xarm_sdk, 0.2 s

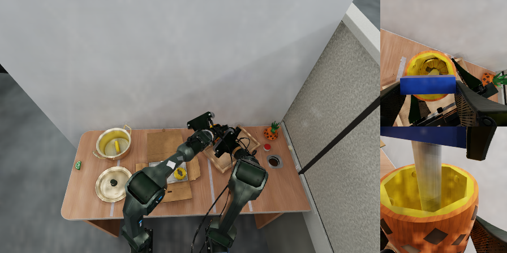R 436 -192 104, 83 45 -34, 56 -62 56, 82. L 396 -153 182, 60 -32 -73, 16 -85 50, 56. Camera -122 -37 1001, 56 -2 -83, -3 -100 0
right.set_servo_cartesian([435.8, -192.3, 103.9, 121.4, -49.4, 93.4])
right.set_gripper_position(697)
left.set_servo_cartesian([395.6, -153.0, 182.5, 145.4, -27.5, 28.1])
left.set_gripper_position(476)

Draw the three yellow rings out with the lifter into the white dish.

right.set_servo_cartesian([435.8, -192.2, 103.9, 121.4, -49.4, 93.4])
right.set_gripper_position(511)
left.set_servo_cartesian([396.0, -151.8, 182.8, 145.0, -20.8, 38.1])
left.set_gripper_position(343)
